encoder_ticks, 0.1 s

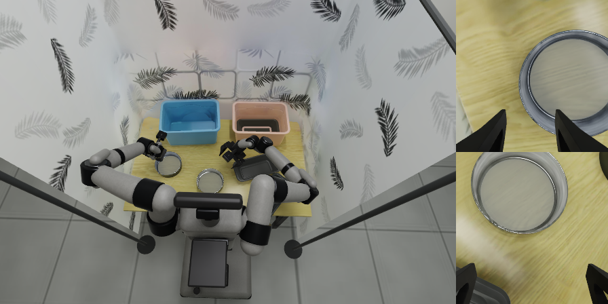R joints -24 48 -38 -109 -11 -20 -79, 368 -49 138, -27 53 -81, 68 70 23, 89. L joints -69 63 -92 -96 88 34 19, 395 315 136, 33 9 -94, -29 -94 -19, 40. Camera -185 -43 1275, 47 -1 -88, 2 -100 2
1781,2591,1615,807,1920,1822,1154,89,1260,2764,1001,955,3044,2433,2266,40

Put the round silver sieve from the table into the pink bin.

1713,2471,1510,928,1959,1945,1198,89,1260,2764,1001,955,3044,2433,2266,40
